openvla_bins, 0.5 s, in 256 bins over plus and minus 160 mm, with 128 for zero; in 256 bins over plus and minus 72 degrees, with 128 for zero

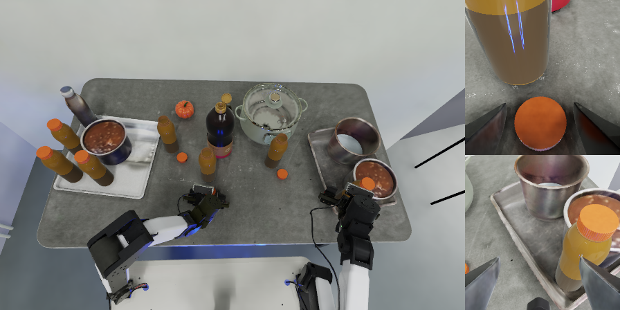R 353 114 791, 29 -41 86, 92 37 -13, 70. L -86 136 977, 11 -40 91, 98 18 -4, 59. Camera 949, 5 -45 -89

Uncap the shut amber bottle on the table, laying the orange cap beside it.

177 125 113 122 130 136 198 126 133 102 128 128 128 177
